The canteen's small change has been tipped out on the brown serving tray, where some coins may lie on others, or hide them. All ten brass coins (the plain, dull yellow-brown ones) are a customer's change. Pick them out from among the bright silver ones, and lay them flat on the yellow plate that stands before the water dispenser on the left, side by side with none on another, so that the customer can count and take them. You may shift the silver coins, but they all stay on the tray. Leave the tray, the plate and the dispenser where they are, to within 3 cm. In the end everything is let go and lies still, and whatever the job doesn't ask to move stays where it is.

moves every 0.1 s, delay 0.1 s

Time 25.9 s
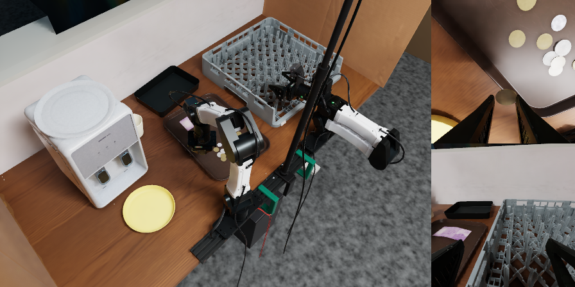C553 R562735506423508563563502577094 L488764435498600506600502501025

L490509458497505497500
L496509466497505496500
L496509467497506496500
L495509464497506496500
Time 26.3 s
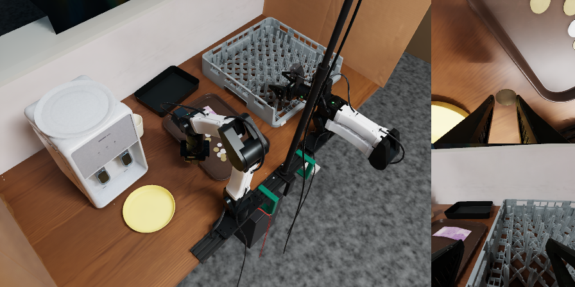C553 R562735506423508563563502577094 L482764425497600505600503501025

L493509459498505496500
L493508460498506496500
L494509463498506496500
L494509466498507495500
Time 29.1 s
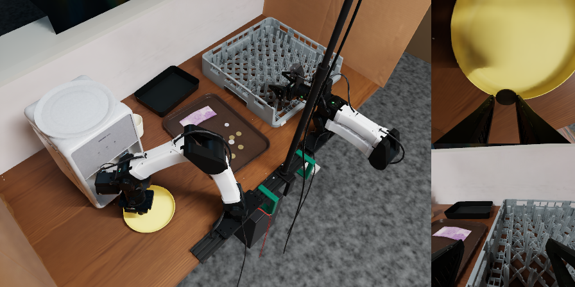C553 R562735506423508563563502577094 L437764374498600499600502493025

L498511493501501496500
L500511495501501496500
L502510497501501496500
L503510499501501496500
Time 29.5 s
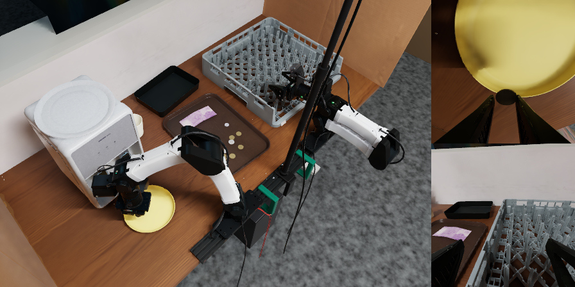C553 R562735506423508563563502577094 L435764372498600499600502492025

L504511498501501496500
L504511499501501496500
L504511499501501495500
L503509499501500496500
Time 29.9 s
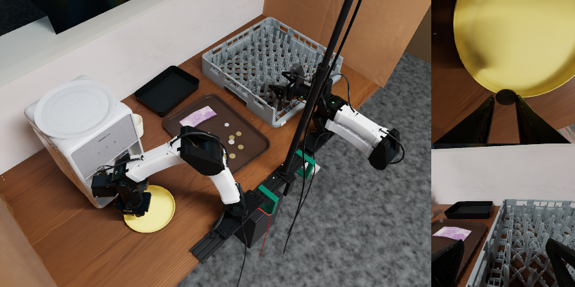C553 R562735506423508563563502577094 L436765372500600499600500492025

L502505499
hold
hold
hold
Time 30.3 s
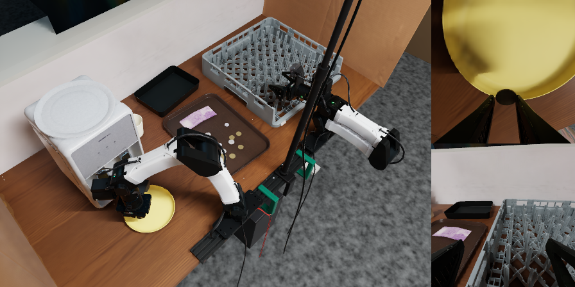C553 R562735506423508563563502577094 L436767372502600499600498492025

hold
L500504501
L499508501
L500516501
L500522501
L505523501
L509523501501500497500
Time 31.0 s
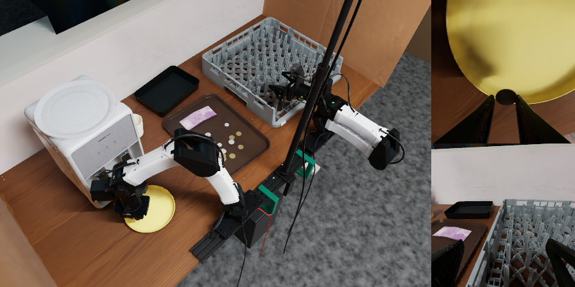C553 R562735506423508563563502577094 L434770372500600499600500492025

L509521501
L508519501
L508517501
L508516501
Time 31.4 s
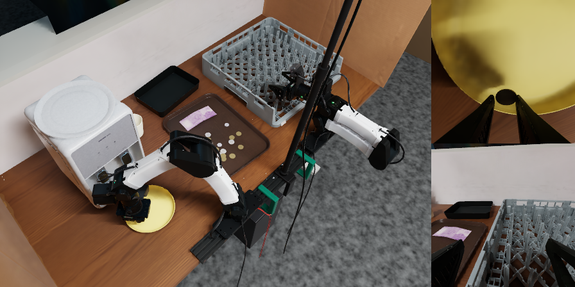C553 R562735506423508563563502577094 L434774371500600499600500492025

L508513501
L509514501
L508515502
L508514502
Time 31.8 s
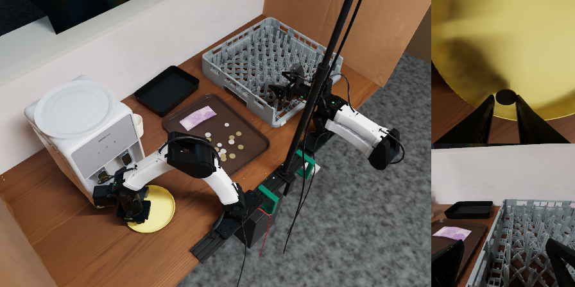C553 R562735506423508563563502577094 L434777371500600499600500492025

L509511502
L508508502
L508507502
L508507502
L508507502
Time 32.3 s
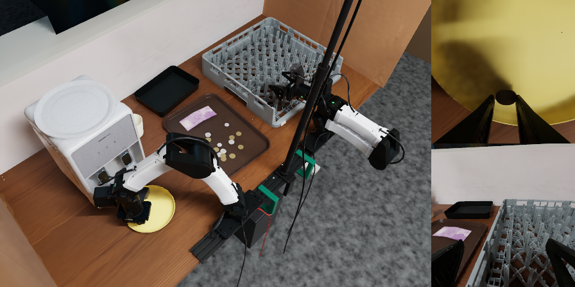C553 R562735506423508563563502577094 L435778371500600499600499492025

L506506502
L503503501501500499514
L502502501501500500507
L501501501
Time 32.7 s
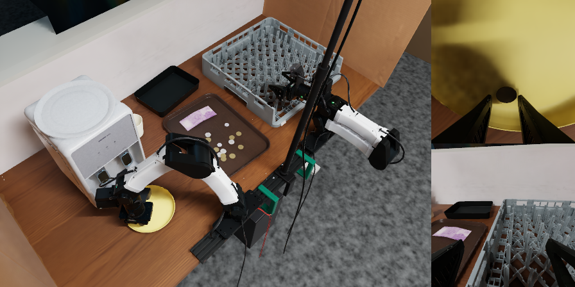C553 R562735506423508563563502577094 L436780371502600499600498492033

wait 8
L498495500499500502500
L496490500499500503500
L493483500499500506500
L490476500499500509500
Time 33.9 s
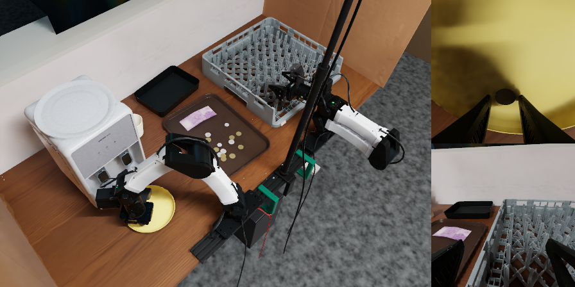C553 R562735506423508563563502577094 L436780372502600500600498492032

L497468507500500508500
L507465515500499506500
L519472525
L527480532501499501500
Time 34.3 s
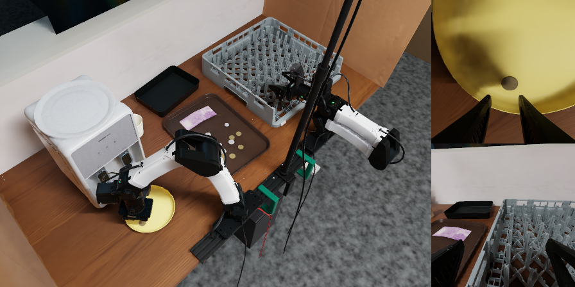C553 R562735506423508563563502577094 L436772373495600500600505492032

L528486533
L530490532501497500500
L530492532501496500500
L526493527501495500500
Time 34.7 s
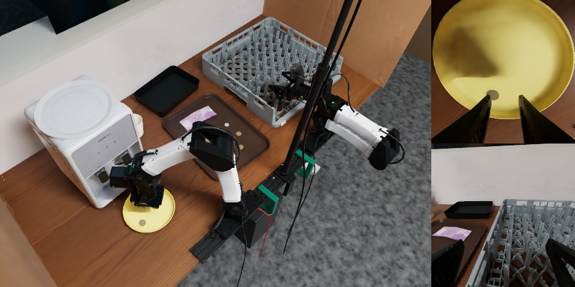C553 R562735506423508563563502577094 L445769383495600500599505490032

L526494527501495500500
L529494529501495500500
L523494523500496500500
L522494523500495500500
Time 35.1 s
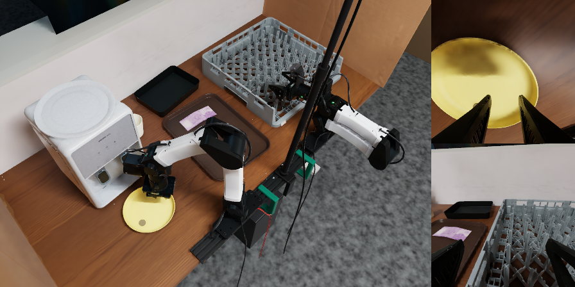C553 R562735506423508563563502577094 L455768392496600501600504491032

L525496525500495500500
L528496530501496500500
L526495530501495501500
L523495531501495500500
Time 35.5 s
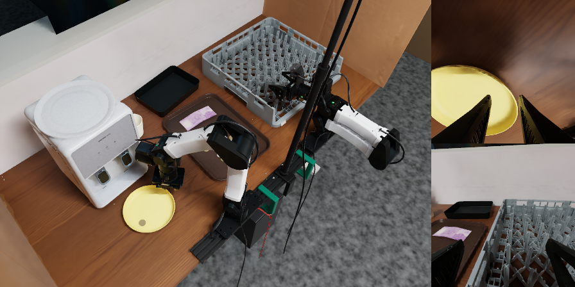C553 R562735506423508563563502577094 L462768400496600502600504492032

L521496533500494500500
L519497537500494500500
L516497539500494500500
L511496541500493500500
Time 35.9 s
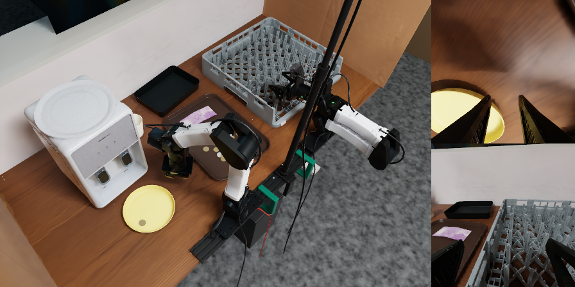C553 R562735506423508563563502577094 L470768413497600502600503492032

L506496544501493500500
L502494540501493501500
L502494541501494501500
L502494544501494500500
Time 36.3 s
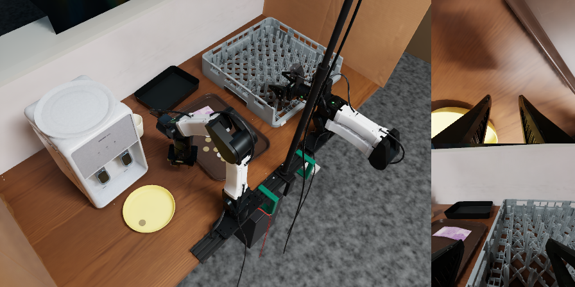C553 R562735506423508563563502577094 L472769424498600502600502494032

L502494539501495500500
L505496540501495500500
L508497542501495500500
L508497540501496501500
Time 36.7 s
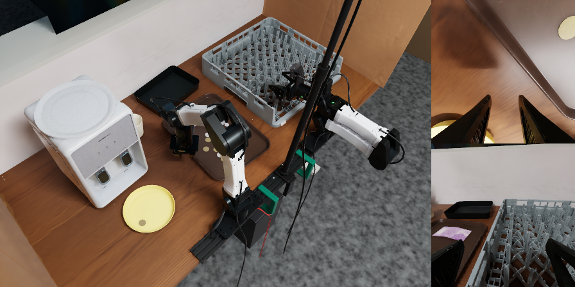C553 R562735506423508563563502577094 L473769436498600502600502496032

L516500536501496500500
L521503533501496500500
L524505532501496500500
L516502524502496501500
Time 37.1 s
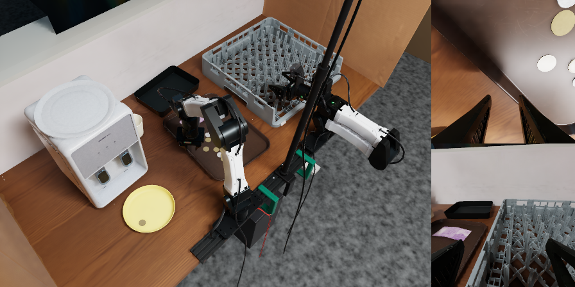C553 R562735506423508563563502577094 L479771446500600502600501496032

L513501520503495501500
L513501516502496501500
L516503514501497501500
L516505511
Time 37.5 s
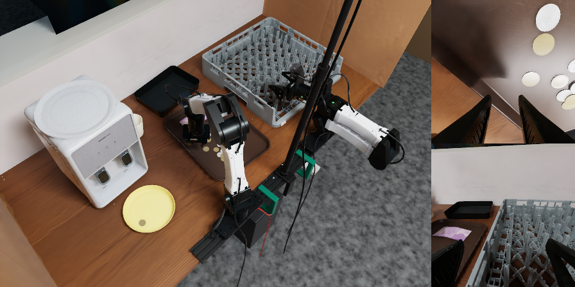C553 R562735506423508563563502577094 L484772451499600503600501499032

L514505507
L511506503
L511506501
L511506502
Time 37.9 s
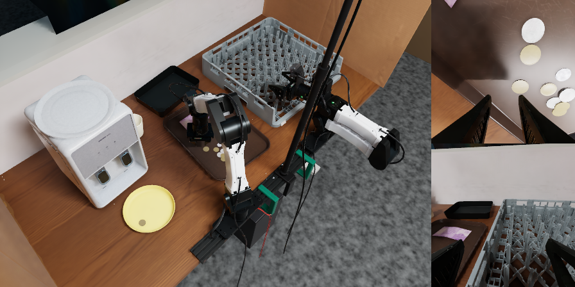C553 R562735506423508563563502577094 L487773453499600505600501499032

L512506502
L512507501
L509506501
L506504500
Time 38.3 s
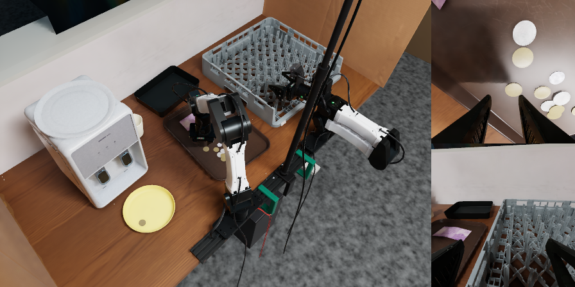C553 R562735506423508563563502577094 L489774453499600505600501500032

L504503500
L504503500
L504503500
L504502501
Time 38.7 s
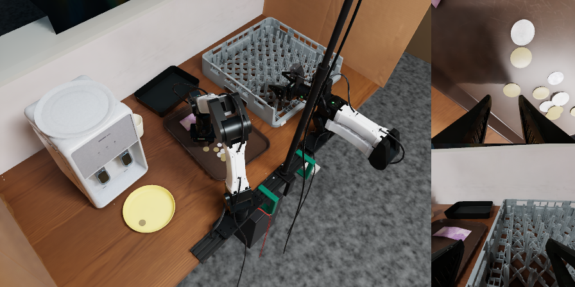C553 R562735506423508563563502577094 L490774453499600504600501500032

L503502500
hold
hold
hold
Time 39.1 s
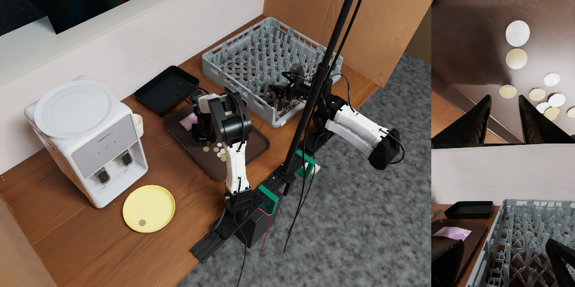C553 R562735506423508563563502577094 L491775453499600504600501501032

hold
L499505498499500500500
L499509497497500499500
L499512495496500499500
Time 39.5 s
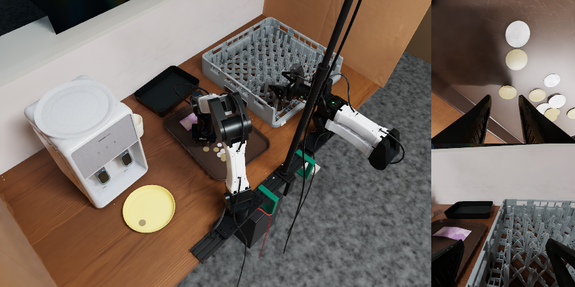C553 R562735506423508563563502577094 L491776453499600503600501501032

L499511495496500499500
L499507496
L499507497497500500500
L498507496
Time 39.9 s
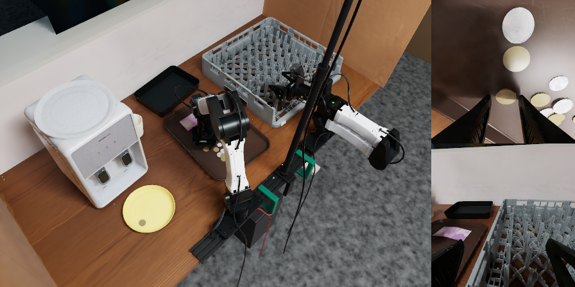C553 R562735506423508563563502577094 L492779452501600499600499501032

L498505497
L498506497497500500500
L499508496497500500500
L498507497497500500500
L499507496497500500500
L499507496497500500500
L498507497497500500500
L499507496497500500500
L498507497497500500500
L498507496497500500500
L499507497497500500500
L499507496497500500495
L498507496497500500495
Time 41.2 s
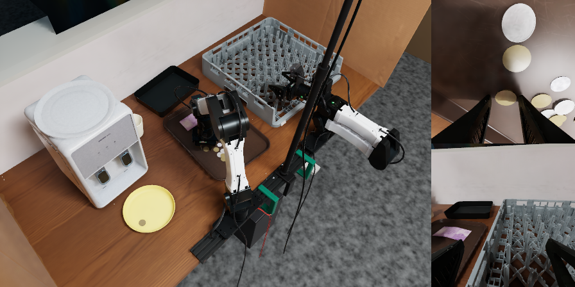C553 R562735506423508563563502577094 L492780452501600499600499501031

L498507496497500500492
L497507496497500500492
L496507496497500501493
L496507496497499501495
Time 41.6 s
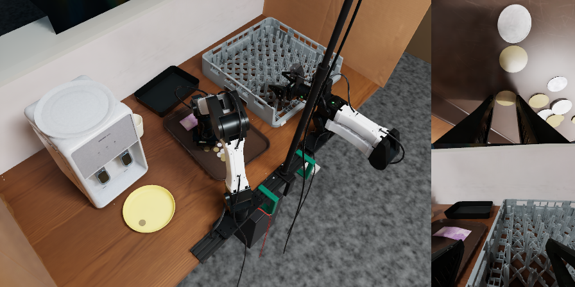C553 R562735506423508563563502577094 L493780452502600499600498500025

L496507496497499501495
L495499499499500501506
L494492502502500502500
L493483506505499503500
L493474509508500504500
L492468511510500505500
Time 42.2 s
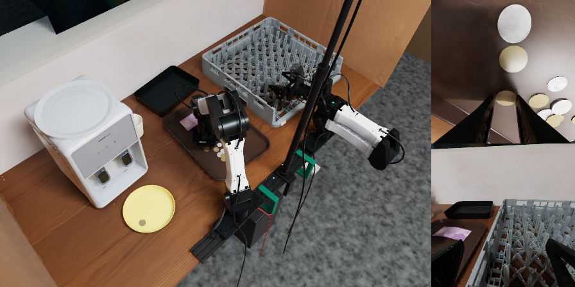C553 R562735506423508563563502577094 L492779452502600499600498500025

L492464511512500505500
L493472508509499503500
L495481505506500502500
L497488503503500501500
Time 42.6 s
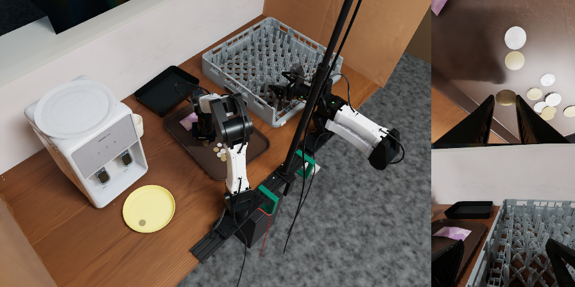C553 R562735506423508563563502577094 L491773454499600507600501500025

L497489503503500501500
L497489503503500501500
L496489503503500501500
L497489503503500501500
L498491503
L498494503
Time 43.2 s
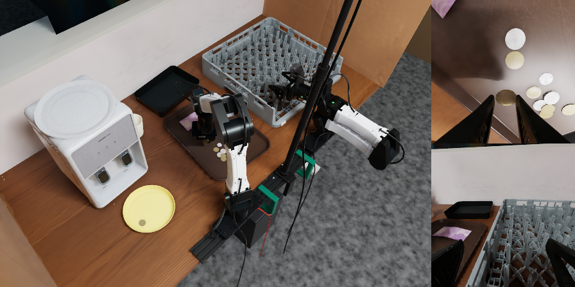C553 R562735506423508563563502577094 L491771455498600509600502500025

L498497502
L498497502
L498497502
L498498502
L498499501
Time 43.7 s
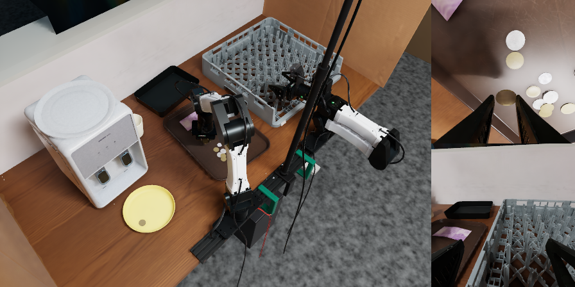C553 R562735506423508563563502577094 L491770455498600509600502501025

hold
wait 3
L496499495
L493498489
L487497477499501500500
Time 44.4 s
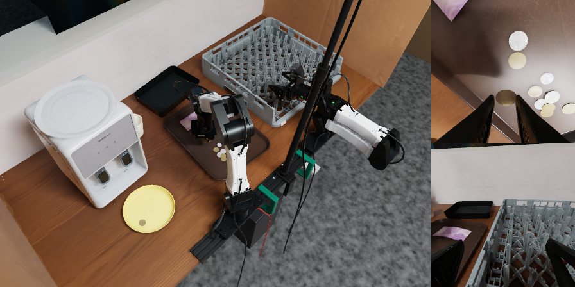C553 R562735506423508563563502577094 L490770455497599510600503501025

L484499465497502499500
L490504466496503498500
L491507464495504498500
L492507462495505497500
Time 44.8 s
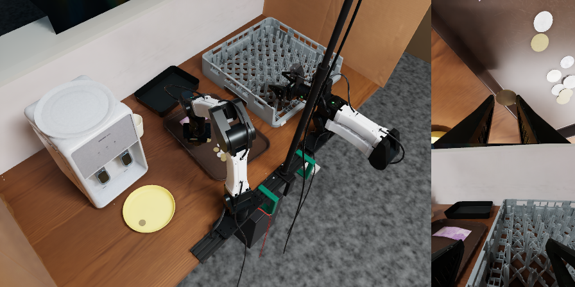C553 R562735506423508563563502577094 L482766448495599511600504503025

L491507460496505497500
L490507459496505497500
L492508458496506497500
L496509464497506496500
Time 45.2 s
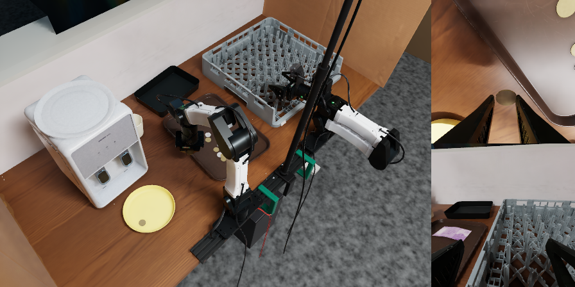C553 R562735506423508563563502577094 L476765436495599509600505502025

L497509464497506496500
L496510462497506496500
L500510469497505495500
L500510469497506495500
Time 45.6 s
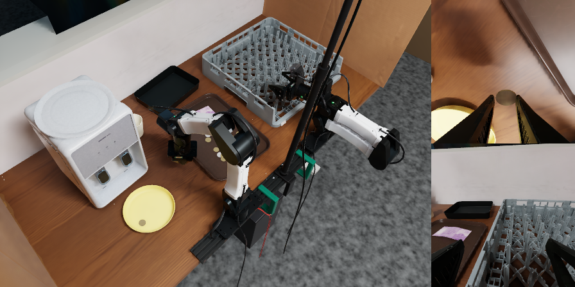C553 R562735506423508563563502577094 L470765425495600507600505501025

L498510466497506495500
L496510460498505495500
L496510461498506495500
L497511464498507495500
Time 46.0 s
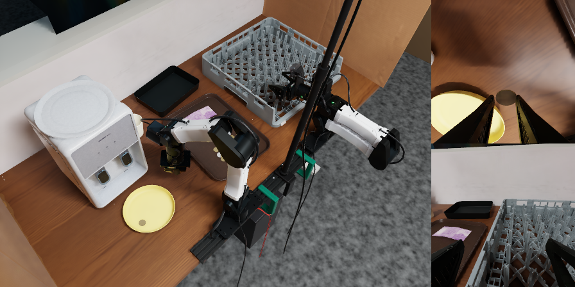C553 R562735506423508563563502577094 L464766414495600505600505500025

L497511466498507495500
L496511467498507495500
L494511467498507494500
L491512469498507494500
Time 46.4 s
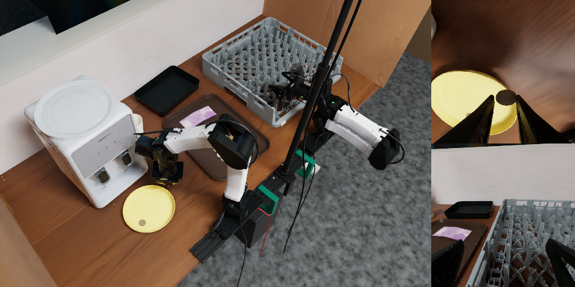C553 R562735506423508563563502577094 L459766400495600503600505498025

L486512470498507495500
L480510471498506496500
L477509471498506496500
L485509481498506496500
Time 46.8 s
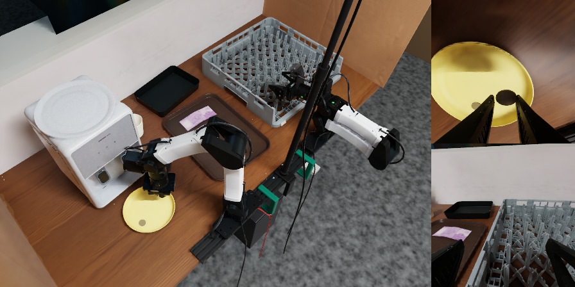C553 R562735506423508563563502577094 L452767391497600502600503496025

L486514481498506496500
L486517480498505495500
L485519477498504495500
L489522482498504495500
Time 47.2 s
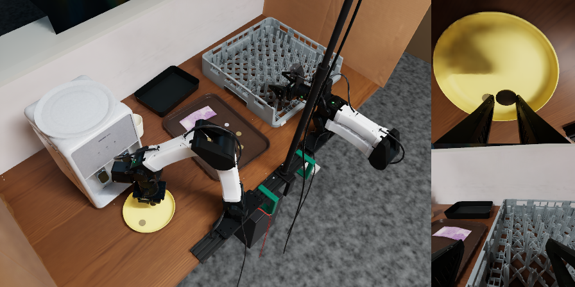C553 R562735506423508563563502577094 L445769383499600501600501494025

L493523488499504496500
L495524492499503497500
L497522494499502497500
L499520495499502497500
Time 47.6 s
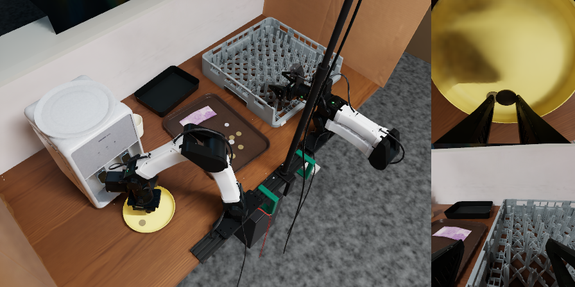C553 R562735506423508563563502577094 L442772380499600500600501492025

L501518496500501496500
L502518497500501496500
L502519498500501496500
L502519499500501497500
